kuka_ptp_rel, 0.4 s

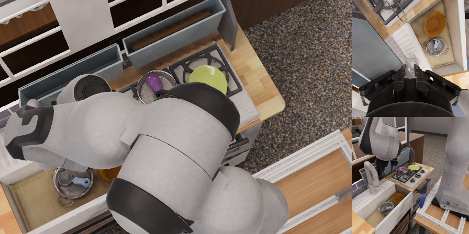R joints 8 5 23 -155 68 179 37, 415 164 90, 28 22 -94, -85 51 -14, 24. Camera -61 124 1433, 26 -13 -96, -46 -89 0

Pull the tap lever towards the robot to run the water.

PTP_REL {A1 -0.77, A2 -1.27, A3 -0.56, A4 -2.26, A5 -9.58, A6 -2.10, A7 -6.06}
GRIP(24.3)
